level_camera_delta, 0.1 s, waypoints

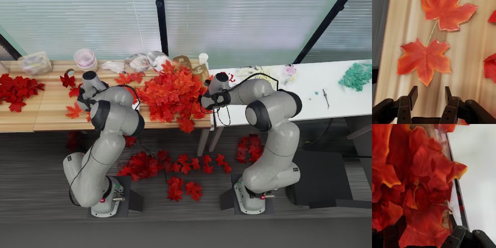R 161 1268 721, -13 99 6, 98 14 -15, 73. L -559 1264 690, -19 98 0, -16 -3 99, 52. Camera 1323, 2 91 41, 100 -2 0

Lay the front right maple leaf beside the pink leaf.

R506493487497501501485 L503493487497497497501
